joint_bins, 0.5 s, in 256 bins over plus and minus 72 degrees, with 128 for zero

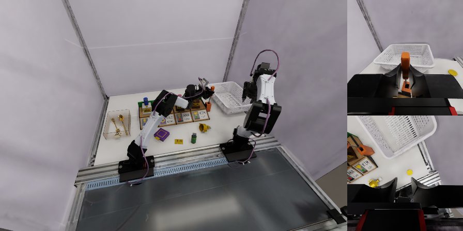R joints -33 56 67 -67 -3 -5, 180 -415 228, 50 -26 -82, -46 -89 0, 44. L joints -50 144 104 55 26 -3, 381 -271 187, 21 -95 22, -97 -23 -7, 20. Camera -432 176 756, 72 -14 -68, -19 -98 0

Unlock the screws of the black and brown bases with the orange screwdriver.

128 128 128 128 128 128 126 128 119 131 111 127 128 0
